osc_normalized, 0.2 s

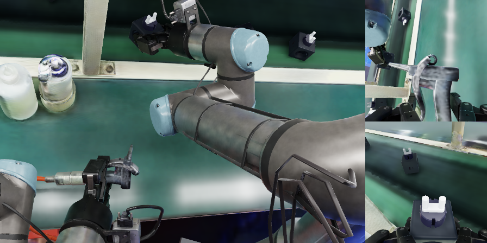R 504 2 106, 33 63 -71, 81 -57 -13, 59. L 147 -6 135, 79 0 -61, -58 -32 -75, 55. Camera -5 0 862, 38 -16 -91, 23 -94 27

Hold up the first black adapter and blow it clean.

[0.113, -0.073, -0.123, -0.002, -0.087, -0.045, 0.57, 0.000, 0.000, 0.000, 0.000, 0.000, 0.000, 0.68]
